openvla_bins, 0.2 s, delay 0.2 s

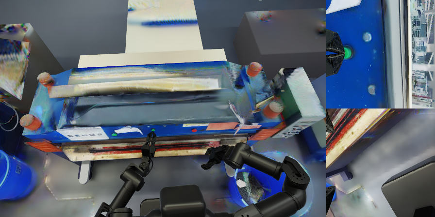R 259 348 1258, -45 41 79, -41 69 -59, 88. L -69 165 1263, 16 -73 67, 99 14 -8, 0. Camera 1450, -1 -46 -89

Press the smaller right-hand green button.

128 128 128 128 128 128 236 128 137 99 128 128 128 60
